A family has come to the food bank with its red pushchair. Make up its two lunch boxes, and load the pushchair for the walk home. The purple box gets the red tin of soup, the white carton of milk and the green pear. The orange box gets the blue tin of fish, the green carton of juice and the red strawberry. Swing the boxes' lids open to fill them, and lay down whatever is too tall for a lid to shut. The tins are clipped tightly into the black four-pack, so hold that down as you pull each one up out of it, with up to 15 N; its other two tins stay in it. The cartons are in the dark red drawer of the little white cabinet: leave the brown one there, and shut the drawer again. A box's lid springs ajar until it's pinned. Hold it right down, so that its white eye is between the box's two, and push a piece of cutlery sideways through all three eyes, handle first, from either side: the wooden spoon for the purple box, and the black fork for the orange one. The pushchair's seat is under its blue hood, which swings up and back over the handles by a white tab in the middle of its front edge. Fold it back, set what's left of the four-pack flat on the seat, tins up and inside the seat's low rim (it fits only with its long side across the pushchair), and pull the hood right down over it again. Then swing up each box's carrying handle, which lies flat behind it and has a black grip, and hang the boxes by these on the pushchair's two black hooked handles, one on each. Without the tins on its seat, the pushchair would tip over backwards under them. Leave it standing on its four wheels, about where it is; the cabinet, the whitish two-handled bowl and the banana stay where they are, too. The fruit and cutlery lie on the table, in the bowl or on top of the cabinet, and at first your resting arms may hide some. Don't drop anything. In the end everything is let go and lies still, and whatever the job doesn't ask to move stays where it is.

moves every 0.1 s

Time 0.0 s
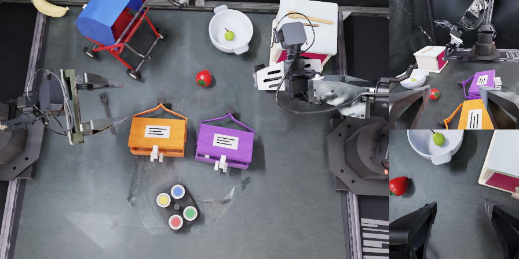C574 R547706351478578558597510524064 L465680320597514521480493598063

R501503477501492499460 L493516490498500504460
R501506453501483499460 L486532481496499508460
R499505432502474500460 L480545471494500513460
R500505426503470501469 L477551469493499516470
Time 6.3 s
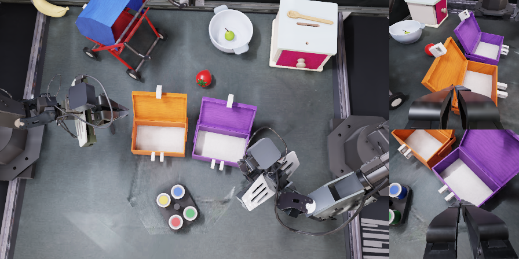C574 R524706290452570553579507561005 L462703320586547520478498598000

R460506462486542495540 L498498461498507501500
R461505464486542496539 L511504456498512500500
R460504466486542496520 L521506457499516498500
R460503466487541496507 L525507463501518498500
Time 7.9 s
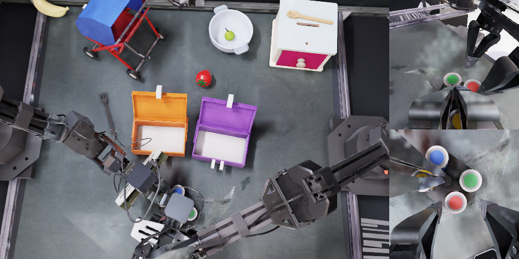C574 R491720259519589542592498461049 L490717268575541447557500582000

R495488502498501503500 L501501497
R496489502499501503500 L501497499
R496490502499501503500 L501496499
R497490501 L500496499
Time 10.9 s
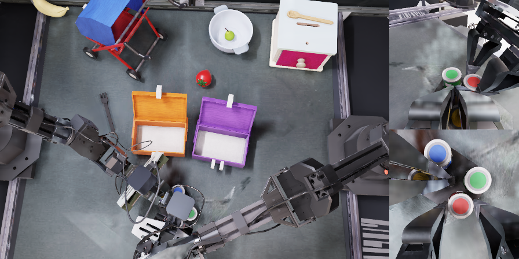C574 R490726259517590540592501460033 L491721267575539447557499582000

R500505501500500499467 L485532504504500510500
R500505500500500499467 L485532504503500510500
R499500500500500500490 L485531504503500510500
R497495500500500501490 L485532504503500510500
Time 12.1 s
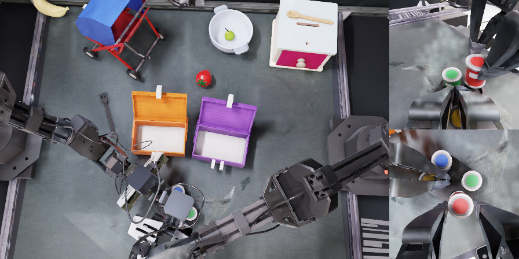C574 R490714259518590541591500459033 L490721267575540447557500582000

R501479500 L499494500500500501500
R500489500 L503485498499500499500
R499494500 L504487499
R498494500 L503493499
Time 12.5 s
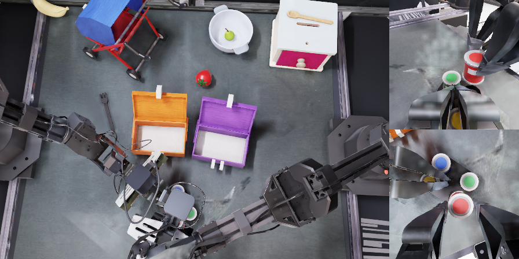C574 R491711259518590541591500459033 L490718267575540447558500582000

R499494500 L502497500
R499494500 L502498500
R499497500 L503498500
R499497499 L502499500
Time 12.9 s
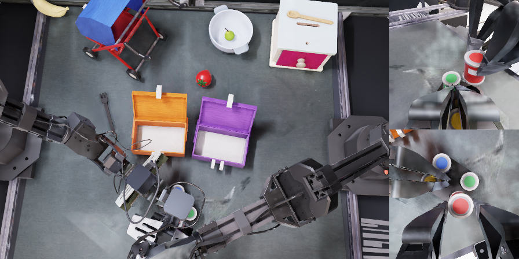C574 R490711259518590541591500459033 L490718267575540447558500582000

R499497500
R500498500
hold
hold
R500498500
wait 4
R500498499
hold
hold
R506499512500499500490 L488487505503497501500
R511498526500498500490 L475473510506495502500
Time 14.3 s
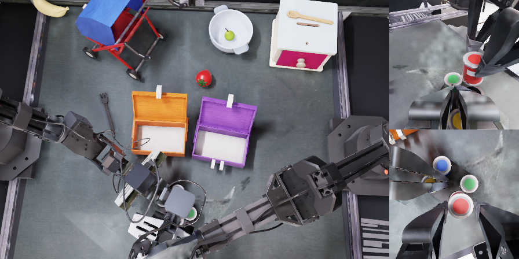C574 R492710261517590541592500461033 L489715269576541450555499583000

R518498543500496500490 L460469516511492506500
R524500555500494500490 L449473520515489510500
R528502563501492499490 L446479521515488513500
R531502565501491499490 L446483520512489516500
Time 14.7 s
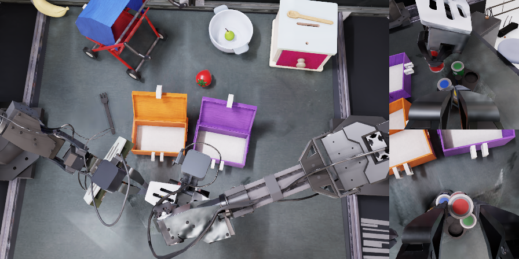C574 R500708280513590542595501468033 L474703276577555468545489589000

R532504565501491499490 L447486521508489519500
R532504566501491499490 L449486522506489521500
R531511564501492499490 L447485520501490522500
R531520562501493498490 L447481520498491521500
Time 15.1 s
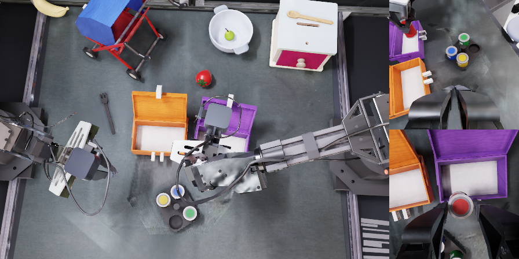C574 R511708303508590543598502478033 L456696284566573482534492594000

R523535542501496498490 L455482517497493515500
R515546523500498498490 L464485515497494510500
R507544507500498498490 L481493510498497505500
R506539501500499497490 L493499505
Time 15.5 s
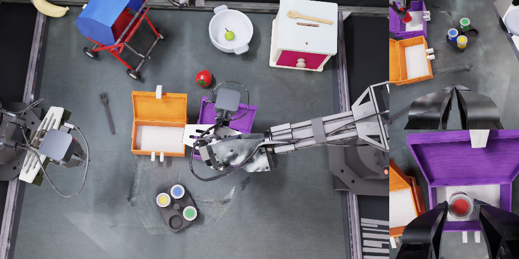C574 R514717311504590543598504481033 L444690289560578483529499596000

R506535500501500496490 L500502502
R506531501501500495490 L501504501
R506524500501500495490 L501503501
R507520500501500495490 L501504501
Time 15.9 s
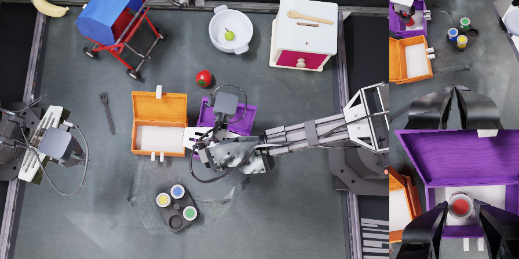C574 R514721311504590543598504481033 L444690289560578482529500596000

R507517501501500496490 L501503501
R507517500501500496490 L502501501
R507516500501500496514
R507516501501500495509
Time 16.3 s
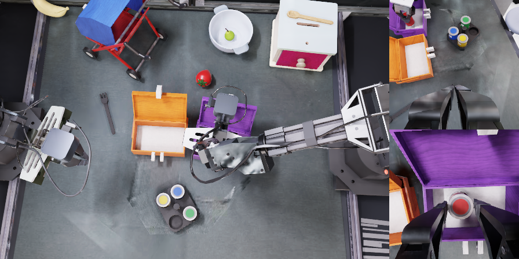C574 R515723311506590543598503481038 L445691289559579483529499596000

R506512500501500496507
R504507499
R502503499
R502502500
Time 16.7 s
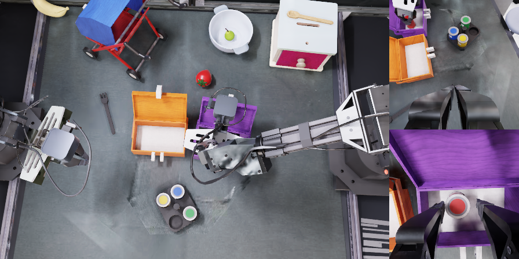C574 R516725311508590544598501481042 L445691289559579483529499596000

hold
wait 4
R500477498 L515500514498493504540
R501455497 L530500528496487508540
R506468480501496503500 L541501541493477513538
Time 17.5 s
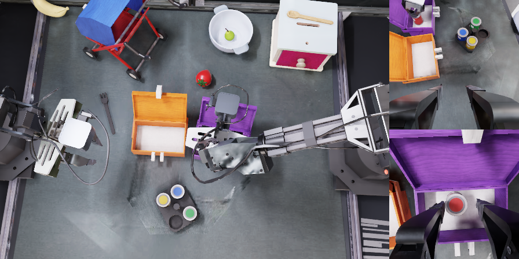C574 R518720311511589544598498481042 L451691295555583487519503598037

R512492462503492505500 L546501544491472516519
R517523452506485505500 L546501541490470518506
R519539452509481505500 L545501538490469520500
R515530449511477506460 L545506523490468520500
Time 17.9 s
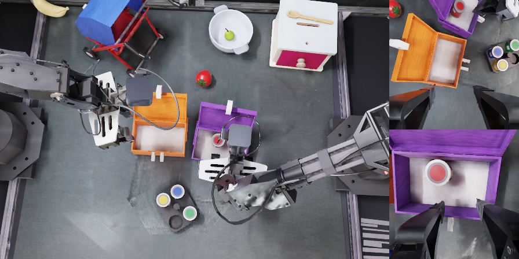C574 R523726296497584554600506496035 L469693309537593495478514597049

R513520441512475504460 L545511508490468519500
R505488441513473503472 L536517484490469519500
R499466446514472503492 L527520466490470519500
R491448453515473504500 L521521450490471519500
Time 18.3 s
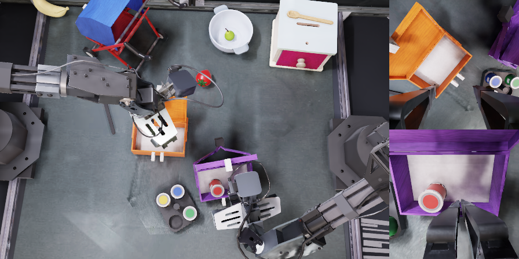C574 R524723277476574563595505530000 L481701305514599494436513576049

R484436457513474506500 L519521445491471519500
R480431458512476507500 L518521443491473518500
R478430458511477508500 L518521442491474516500
R461454472509479508500 L515519450493481512500
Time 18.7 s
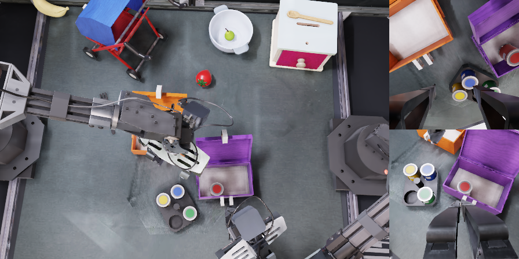C574 R517703264454562564582501558000 L488712286494599486412502548049

R445477485508481507500 L511517459495486508500
R437506503506487505500 L507512474497493503500
R437525515504492503500 L503510485
R447530516502496502500 L501502493
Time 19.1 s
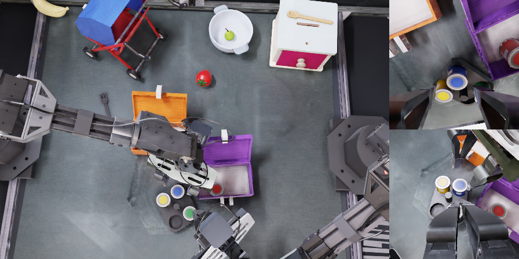C574 R498707265442555560572499570000 L490720278489598482408497540049

R457528514 L500495496
R473522506 L498492496
R484518502 L497491496
R490507499498499502500 L497491496
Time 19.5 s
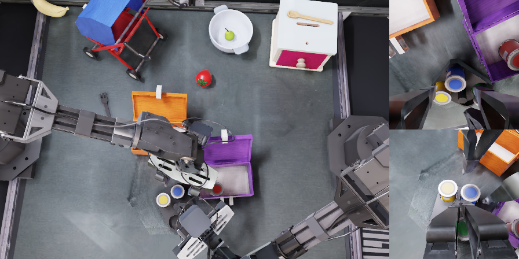C574 R491717268441555560571498571000 L491720278490598482408498540049

R493499499 L497491496
R494495500 L497492495
R494494501 L498492498
R495494501 L499493499
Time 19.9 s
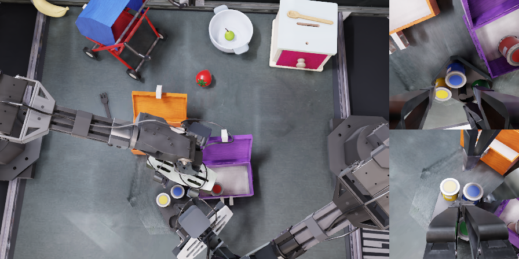C574 R491718268441555559570499571000 L490719277490598482408498540049

R495495501 L500496500
R495495501
R496495500
R498497500
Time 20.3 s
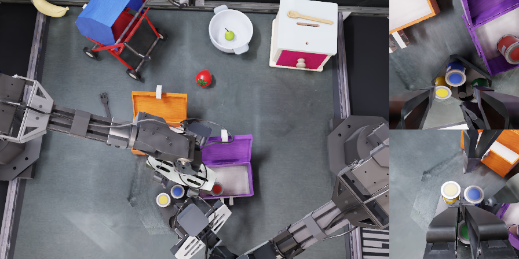C574 R490717268441555559570500571000 L490718277491598482408499540049

R499497498
R500498500
R500498499
R500498499
hold
hold
R500498499
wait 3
R500498499
hold
R500507499 L500512500
R499515498 L500524499500501500500
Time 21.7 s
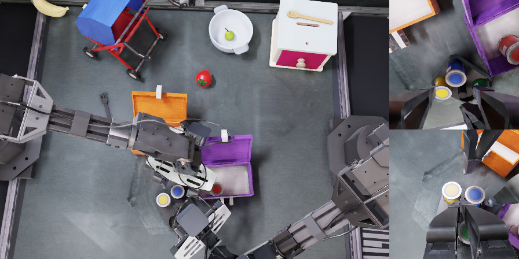C574 R489717268440555559571501571000 L490720277491598482408499540049

R503522501501501498500 L500527499
R508530503501501495500 L499526499
R512534504501501493500 L498522499
R514536505501502492500 L498520499
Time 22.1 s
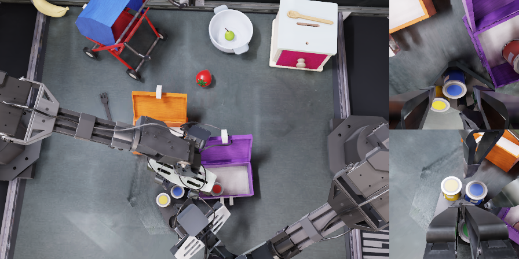C574 R490721268441556559571501570000 L491725277492598481408500539049

R514532505502501493500 L498515500
R513531505502501493500 L497512500
R512530506502501493500 L498509500
R512531505502501493500 L498508499
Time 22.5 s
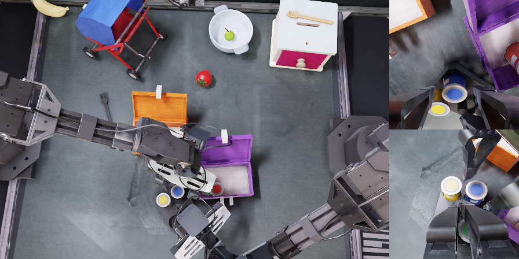C574 R490721268441555559571502570000 L491727277492598481408500540049

R512531505502501493500 L498508500500501502460
R512530505501501493500 L498508499500501502460
R512530505501501493500 L499506499500501501465
R513531505501501493500 L499506499500501501467
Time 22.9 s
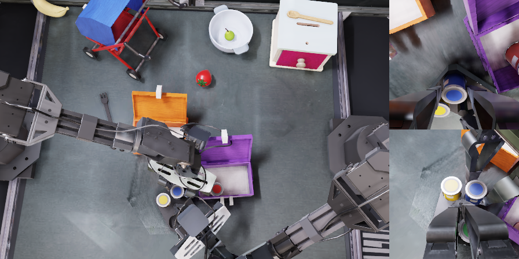C574 R490721268441555559571501570000 L490727277492598482408500540033

R513531505501501493500 L499506499500501501467
R512531506501501493500 L498506499500501502467
R513531505502501492500 L501501498499501500490
R513530505501501493500 L504496497499501498490
R513530505501501493500 L506492497
R513531505502501492500 L508487496498500497490
R512531505502501492500 L506479496499500497490
R512531505501501493500 L504471497499500498490
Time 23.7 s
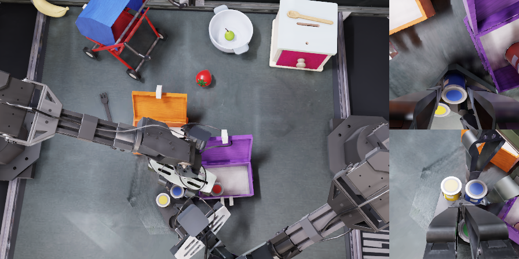C574 R489721268441555559571502570000 L490727277490598482409499540033

R513530505501501493500 L502463498499501499490
R513530506501501492500 L502457499500500499490
R510518504502501494500 L501463500
R505505502502500497500 L500469500500500500490
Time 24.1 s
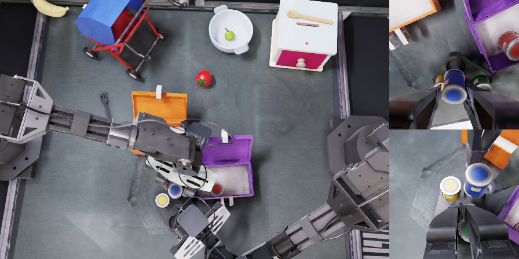C574 R489721268441555559571501571000 L490716277489598482409497541033

R502495502501500499500 L502478500
R499485501501500501500 L503485501
R498487500 L504490501
R498491500 L504490501
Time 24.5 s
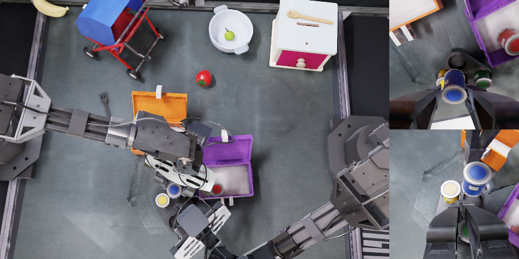C574 R489718268441554559571501570000 L489714277488598482409496542033

R499497500 L504491501
R500498500 L504491501
R500498500 L503493500
L502496501
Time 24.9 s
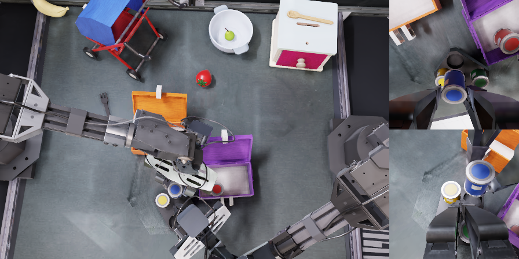C574 R489718268440554559571501570000 L490712277489598481409498541033

L501498501
hold
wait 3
R515489502500495498500 L496499511500515500490
R531478504500491495500 L492499522500531500490
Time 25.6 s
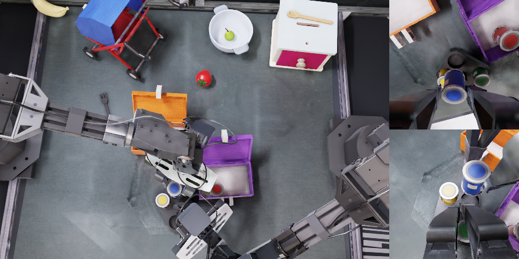C574 R492714269439555558569500572000 L489711278488598483415499552033

R550478506499481491500 L491500526501539500490
R563484507499474487500 L492502527501541501490
R568490507499468484500 L492504523501542501490
R568493508499466483500 L491505521501542502490
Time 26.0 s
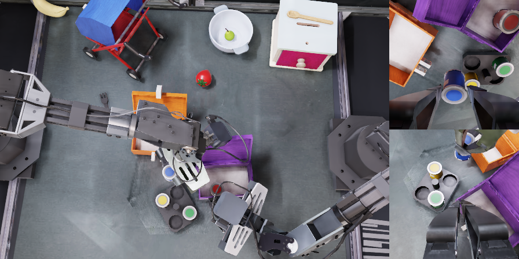C574 R512705270432565535540493591000 L487709287482598491453500588033

R561497507498468484500 L493505519501542502490
R554500506498472485500 L493506518501542502490
R546503505498477486500 L493507518501542502490
R540504506498481487500 L493506517501542501490
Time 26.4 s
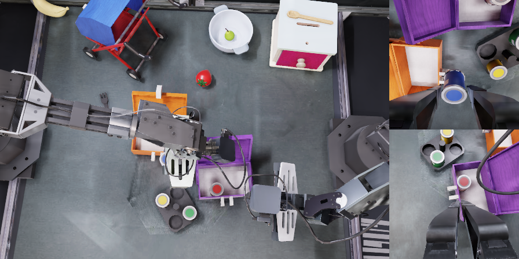C574 R530700271435575509503491600000 L485709294480598502505499600033

R537505506498483487500 L492506516501543502490
R536505505498484487500 L492503515501543501490
R537505504498484487500 L492501514501543500490
R539504504498484487500 L491501515501543500490
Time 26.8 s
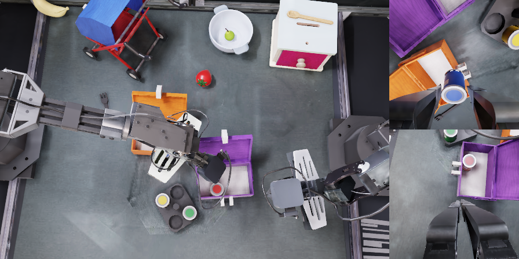C574 R542697272443582493477492597000 L483709301484598513556498583033

R546503505498483486500 L492501515501543501490
R551501506498483486500 L492502516501543501490
R547502504498486487500 L491503517500543501490
R541502502498490489500 L491504518500543501490
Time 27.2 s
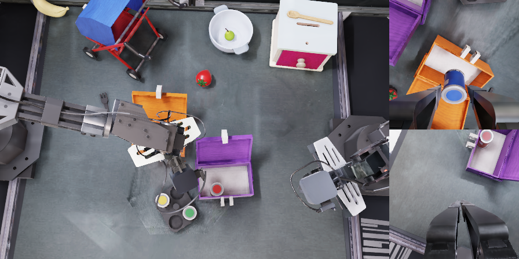C574 R558693274455587481456497590000 L481709306493598520591498541033

R525505500499495491500 L490510521501542501490
R511508499500499494500 L490514524501541500490
R503511498500501495500 L490529521501528501490
R501510497500501495500 L491542517500515501490
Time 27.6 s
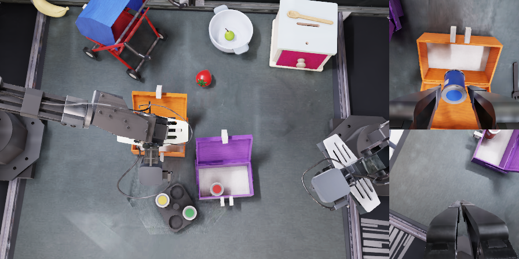C574 R563692275458588478453499588000 L479713314504598521600496498033

R501510497500501495500 L493543510500506502490
R500510498500501495500 L494539505500502503490
R500508499501501497500 L494532501500501504490
R500505499 L494528500500501504490
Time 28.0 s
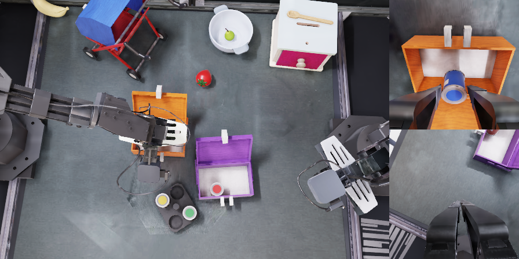C574 R563694274460589479454500589000 L479722315505598521600496494033

R500503499 L494520500500500504490
L493516500500500504490
L492513500500500504490
L493513500500500503490
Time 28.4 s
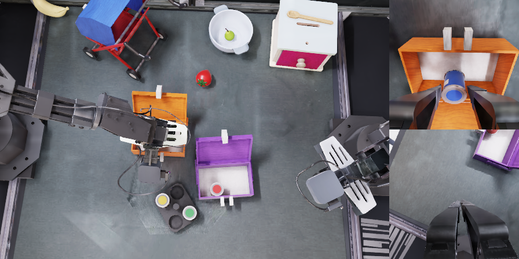C574 R563695274461590479454500589000 L479724315505598521600496494033

L493512500500500503514
L493511501500500503509
L495508500500500503507
L497506500
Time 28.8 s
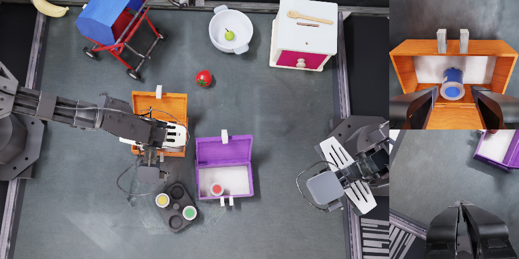C574 R563695274461590479454500589000 L478726315503598521600498494042

L498504500
hold
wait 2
R491500511500498498540 L499479500
R482500524501497497540 L499458501
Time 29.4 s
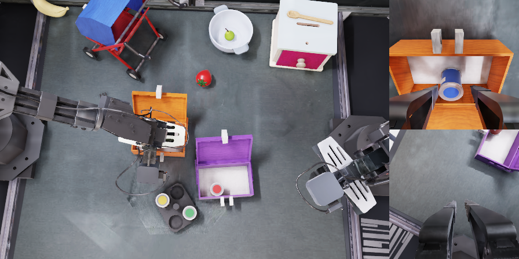C574 R562696276463590479450500586020 L476724316500598522600501494042

R471498538502499497540 L492440498496492495500
R466494541502498497532 L485433495492485490500
R461493546503495496519 L477441493488476486500
R457493550503494495508 L470453493486470485500
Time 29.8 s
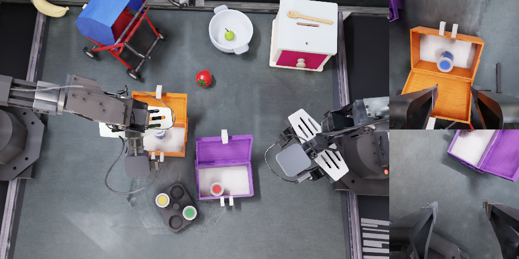C574 R551697292470594481444498583061 L470704314507599513598491516042

R455495553504492494500 L469464493484467484500
R454495554505491494500 L470469492484467484500
R455499555506490494500 L471472492483467484500
R455502556507490494500 L472473492483468484500
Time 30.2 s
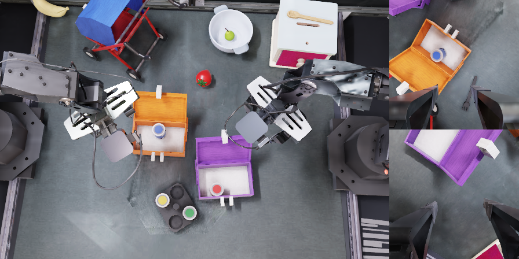C574 R537698312482597485433499575062 L459693312523597499580481557042

R456508555507489493500 L473473493484467484500
R456510555507489494500 L473474494484467484500
R457512555507490494500 L473474493484467484500
R457513556507490495500 L472474493484467484500
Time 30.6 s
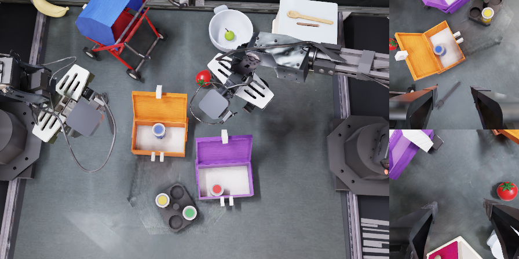C574 R522706331494599491423501564062 L448683310544590494544484589042

R458513555506491496500 L470472493484469485500
R459513555506492497500 L468471493485471486500
R466513546504495498500 L470475492489478489500
R473512538503497500500 L474478493492484492500
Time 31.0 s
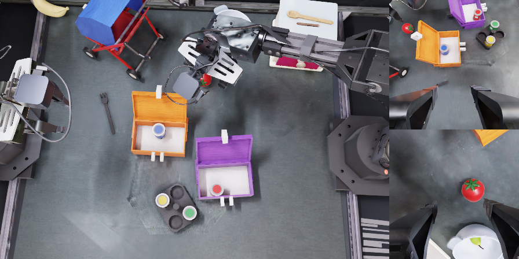C574 R510715348502600496418504556062 L436673308560580497508498600042

R484510523 L486488496497492496500
R491507513502500503500 L496495498
R495499507501500503500
R497493505 L503501500
